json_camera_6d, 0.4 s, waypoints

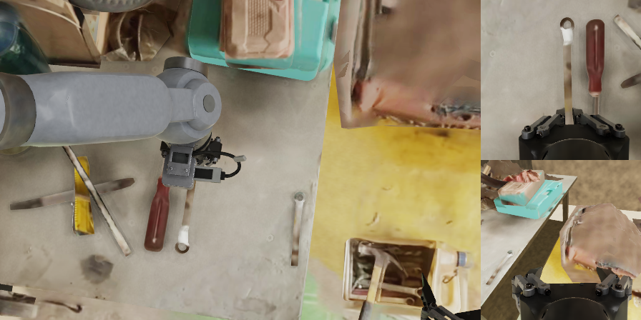R 312 164 1008, -11 -64 76, 99 -14 3, 90. L -76 7 1154, -1 26 97, -99 -13 2, 12. Camera 1165, 0 -25 -97
{"right": {"position": [0.312, 0.164, 1.008], "rotation": [-0.085, -0.756, -0.649, 0.990, -0.139, 0.031], "gripper": 0.090}, "left": {"position": [-0.076, 0.007, 1.154], "rotation": [-0.128, 0.958, -0.255, -0.992, -0.127, 0.023], "gripper": 0.012}}

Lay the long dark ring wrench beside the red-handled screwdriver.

{"right": {"position": [0.312, 0.164, 1.008], "rotation": [-0.085, -0.756, -0.649, 0.990, -0.139, 0.031], "gripper": 0.090}, "left": {"position": [-0.074, 0.011, 1.174], "rotation": [-0.119, 0.959, -0.255, -0.993, -0.116, 0.029], "gripper": 0.000}}
